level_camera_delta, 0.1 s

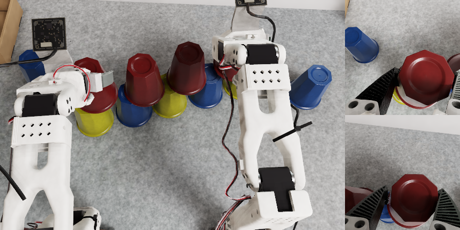R 105 405 309, -4 73 68, 100 -1 6, 53. L -131 412 247, -6 73 68, 100 0 9, 57. Camera 559, 2 91 41, 100 -2 0

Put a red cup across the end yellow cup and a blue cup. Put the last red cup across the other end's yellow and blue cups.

R499505500499499500459 L502506499498502500460
